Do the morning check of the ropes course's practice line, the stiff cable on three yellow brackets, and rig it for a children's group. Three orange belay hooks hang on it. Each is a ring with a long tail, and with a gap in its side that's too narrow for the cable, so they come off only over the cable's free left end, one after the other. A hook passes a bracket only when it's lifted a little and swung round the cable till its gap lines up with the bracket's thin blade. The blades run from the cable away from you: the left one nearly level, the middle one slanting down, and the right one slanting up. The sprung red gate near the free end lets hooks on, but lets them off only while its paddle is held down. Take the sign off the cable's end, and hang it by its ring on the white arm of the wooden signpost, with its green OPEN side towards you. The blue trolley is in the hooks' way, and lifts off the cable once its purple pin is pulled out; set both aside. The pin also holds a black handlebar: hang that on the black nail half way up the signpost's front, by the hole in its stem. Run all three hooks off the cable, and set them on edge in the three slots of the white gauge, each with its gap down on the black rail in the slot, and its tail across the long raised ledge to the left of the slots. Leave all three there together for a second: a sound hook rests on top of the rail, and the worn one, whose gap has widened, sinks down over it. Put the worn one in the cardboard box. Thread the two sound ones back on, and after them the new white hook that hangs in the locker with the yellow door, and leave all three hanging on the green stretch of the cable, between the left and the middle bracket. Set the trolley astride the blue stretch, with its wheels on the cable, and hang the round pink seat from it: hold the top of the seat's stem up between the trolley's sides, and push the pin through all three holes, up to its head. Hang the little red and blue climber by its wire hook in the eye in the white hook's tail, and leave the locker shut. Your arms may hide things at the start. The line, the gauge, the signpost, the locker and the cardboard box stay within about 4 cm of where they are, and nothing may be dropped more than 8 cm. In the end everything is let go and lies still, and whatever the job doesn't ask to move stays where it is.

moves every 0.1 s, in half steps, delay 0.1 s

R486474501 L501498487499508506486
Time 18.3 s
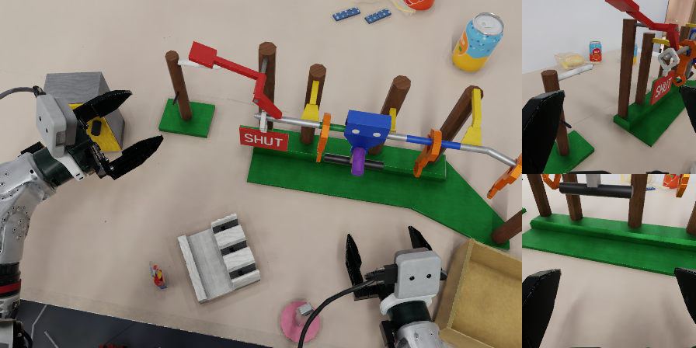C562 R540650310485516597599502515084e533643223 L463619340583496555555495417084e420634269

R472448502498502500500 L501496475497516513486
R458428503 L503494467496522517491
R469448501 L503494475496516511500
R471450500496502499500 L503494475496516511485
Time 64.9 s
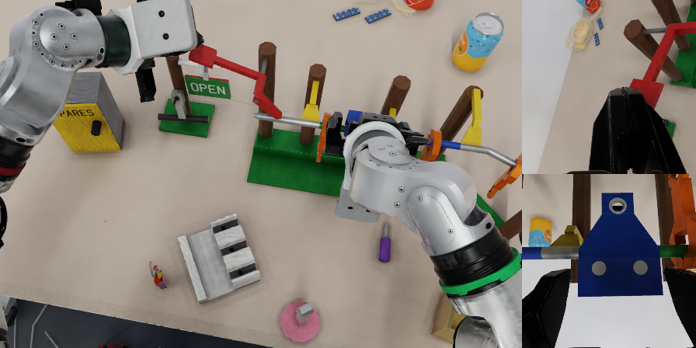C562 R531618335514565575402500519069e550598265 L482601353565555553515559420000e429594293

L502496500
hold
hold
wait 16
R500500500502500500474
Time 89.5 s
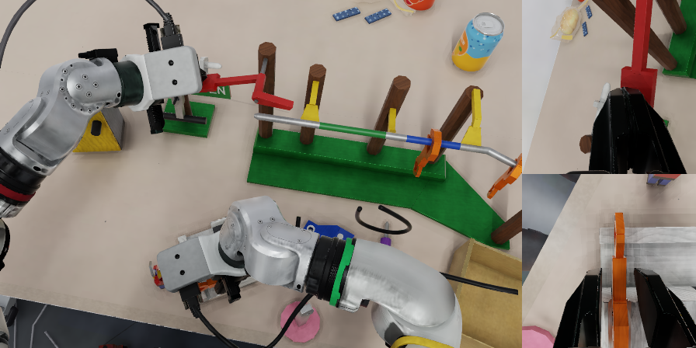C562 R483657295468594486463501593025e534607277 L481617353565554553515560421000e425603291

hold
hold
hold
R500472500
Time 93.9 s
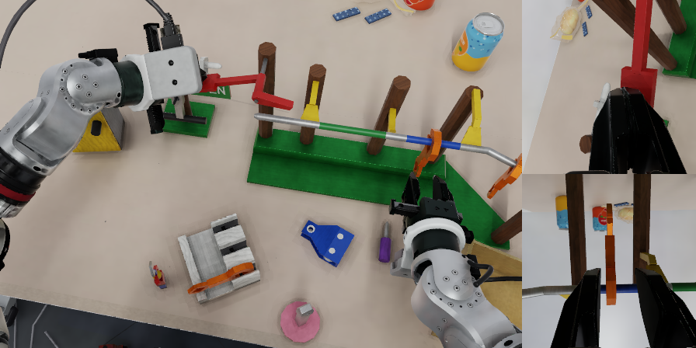C562 R550627321516537591402500518025e559588243 L481617353565554553515560421000e425603291

R508500500
R506500501
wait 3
R505506515
R506510529
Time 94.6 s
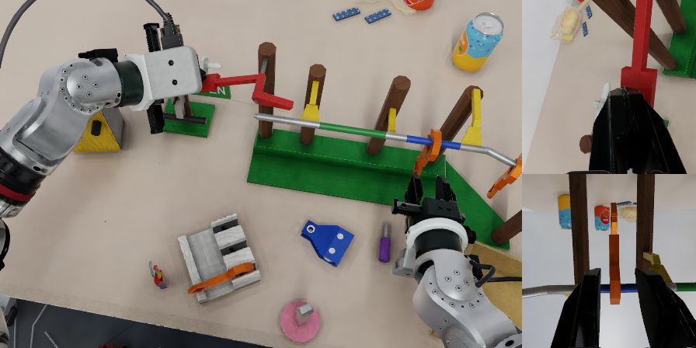C562 R550627322517537591402501518025e558589244 L481617353565554553515560421000e425603291

R508512537
R511506532
R509502523
R506500519
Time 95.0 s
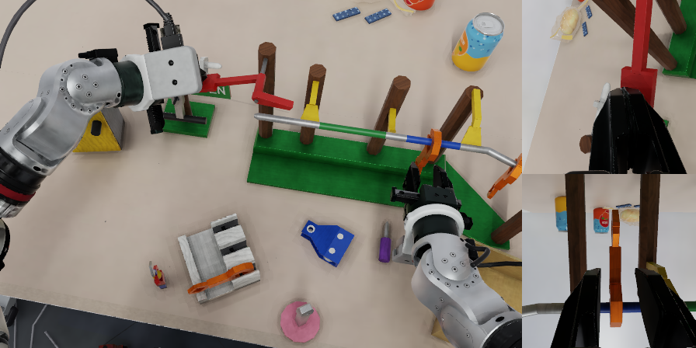C562 R552630327517537591402501518025e558590249 L481617353565554553515560421000e425603291

R504500518
R504500518
R506502517
R504502518
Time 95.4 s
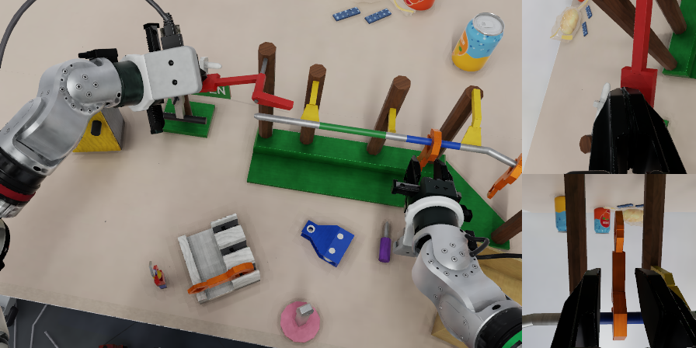C562 R552631329517537591402501518025e557591251 L481617353565554553515560421000e425603291

R503500516
R502498510
R501496506
R500496502
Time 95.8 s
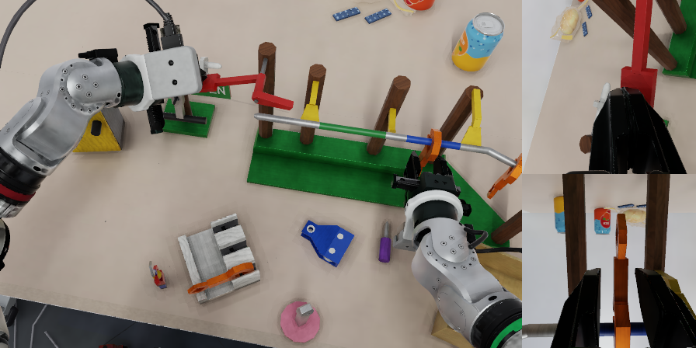C562 R553631331517537591402501518025e557591252 L481617353565554553515560421000e425603291

R498496502
R498496502
R498496502
hold
hold
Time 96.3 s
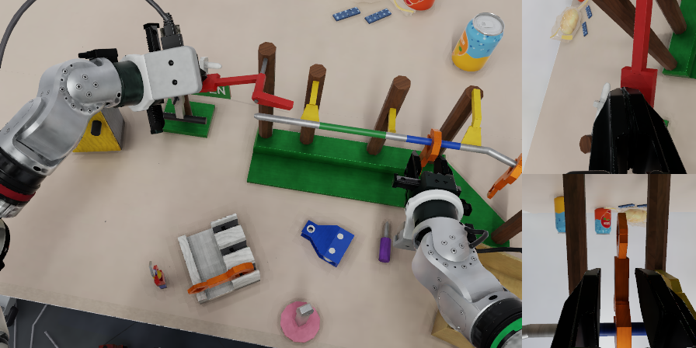C562 R553631331517537591402501518025e557591252 L481617353565554553515560421000e425603291

hold
hold
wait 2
R500500500502500500475
R500500500502500500475
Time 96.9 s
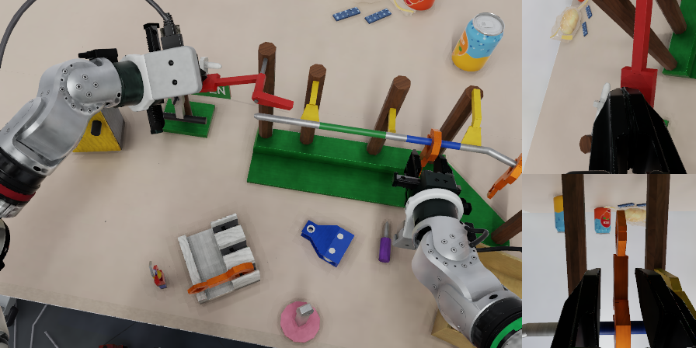C562 R552631331517537591402500518013e556591252 L481617353565554553515560421000e425603291

R499498494486502503487
R497496486470502504492
R494500481457502507492
R491510477451500509492
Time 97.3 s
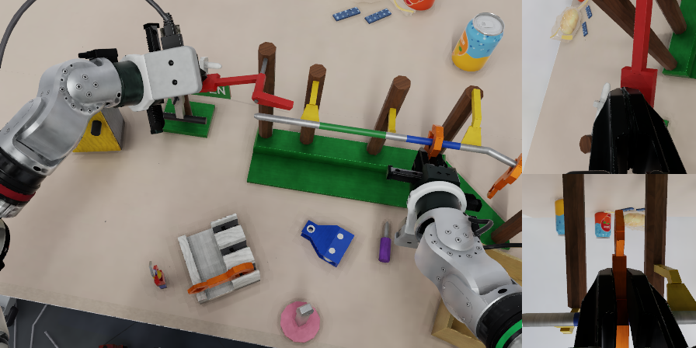C562 R552628330517551585402501518009e556587252 L481617353565554553515560421000e425603291

R491512477451500509492
R493510477451502509492
R491508477451502511492
R493504477451502511492
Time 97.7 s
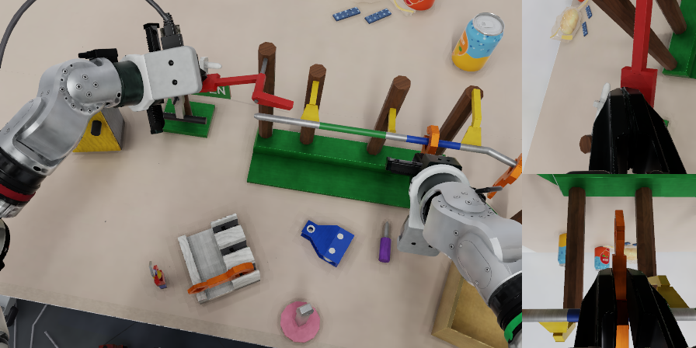C562 R550629328514573567402502518009e552581255 L481617353565554553515560421000e425603291

R493502479451502511492
R495500479451502511492
R499498478451504509492
R501494477453504508492
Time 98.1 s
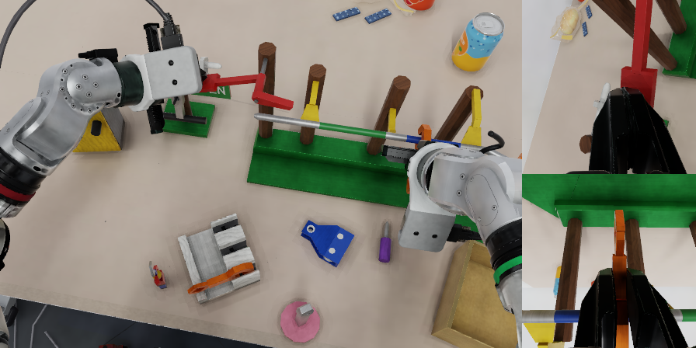C562 R547628326508589544401502516009e546578263 L481617353565554553515560421000e425603291

R496494482467506507492
R497494486482508502492
R490496494494506499492
R479498498
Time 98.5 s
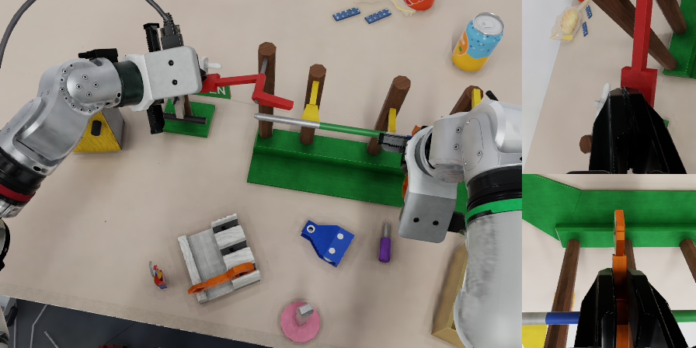C562 R545627325508593535402502519009e540578268 L481617353565554553515560421000e425603291

R483500498
R479500498
R481500498
R479500498
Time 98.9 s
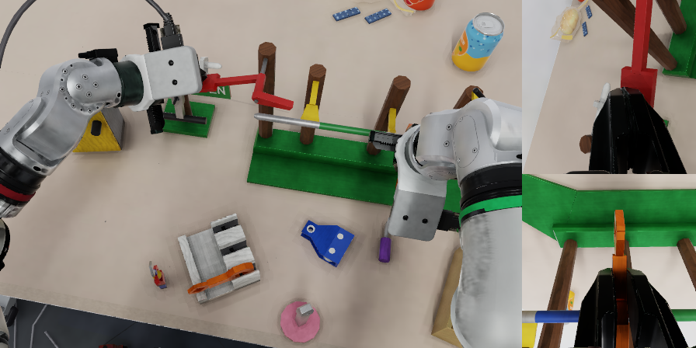C562 R543627325509593535402503519009e540578268 L481617353565554553515560421000e425603291

R477500499
R475498499
R475498499
R479498498
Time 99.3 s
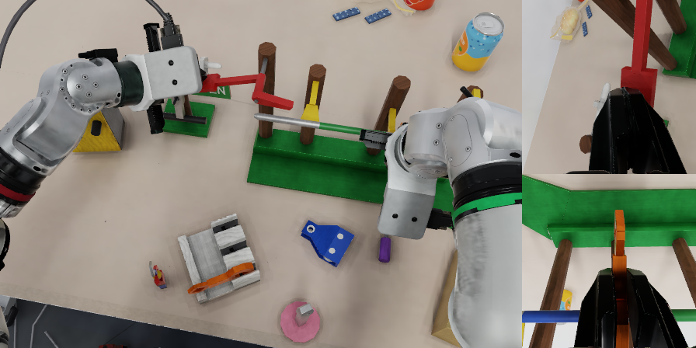C562 R540627326510593535402503520009e539577269 L481617353565554553515560421000e425603291

R485500499
R489500498
R491498498
R497500497
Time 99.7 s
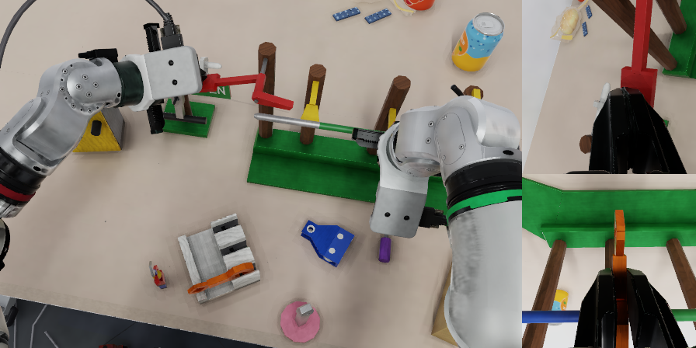C562 R539627326508593535402502519009e539577269 L481617353565554553515560421000e425603291

R499500496
R499500496
R499500496
hold
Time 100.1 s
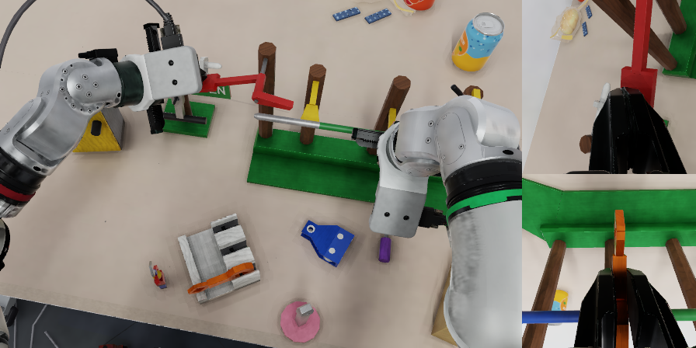C562 R539627326508593535402502519009e538577269 L481617353565554553515560421000e425603291

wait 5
R486502503
R474504510
R466504514510500500492
R469506515522500497492
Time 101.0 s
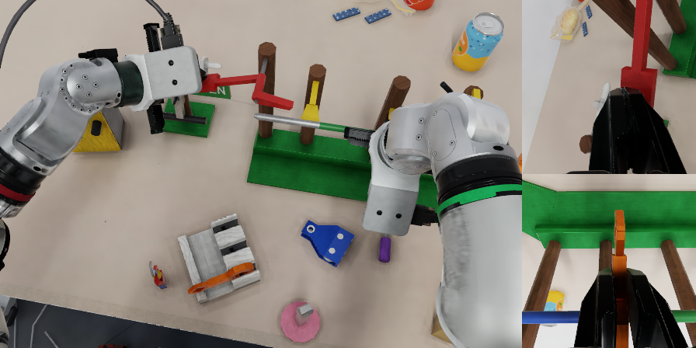C562 R534628327508594535402502517009e539577269 L481617353565554553515560421000e425603291

R479504517536502494492
R474506520541500493492
R476504520545498492492
R476504520547498492492
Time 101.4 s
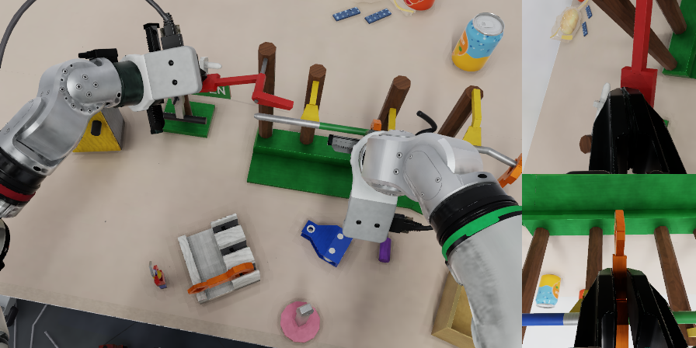C562 R532629329512584553402501519009e543577265 L481617353565554553515560421000e425603291

R476502520547498492492
R476500520547498492492
R474498520548498494492
R476496520550498493492
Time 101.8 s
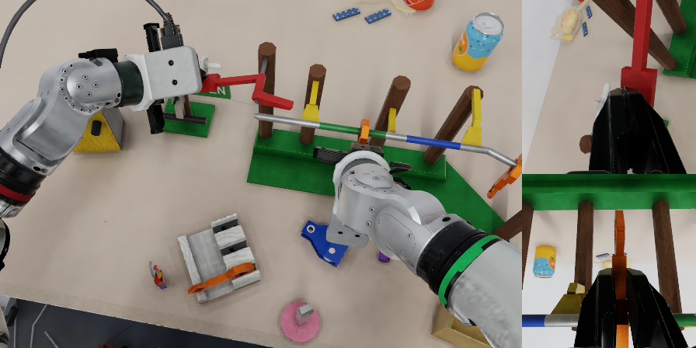C562 R529630332517564575402501521009e547582264 L481617353565554553515560421000e425603291

R475494518550498493492
R475492518550496493492
R475492516548496494492
R475492516548496494492
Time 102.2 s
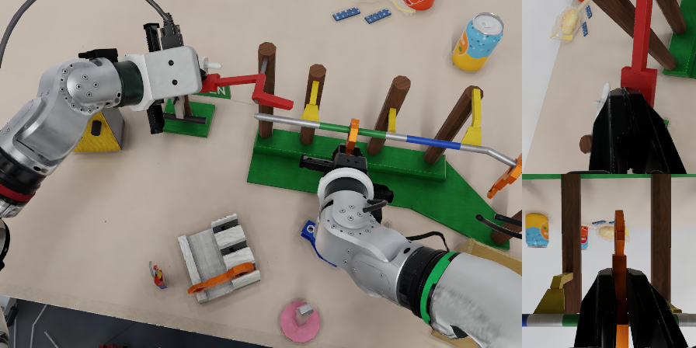C562 R526630334519543588402501521009e546589267 L481617353565554553515560421000e425603291

R475492516548496494492
R474494514546496494492e484564522
R473494508530498496492e487548515
R470494504516498499492
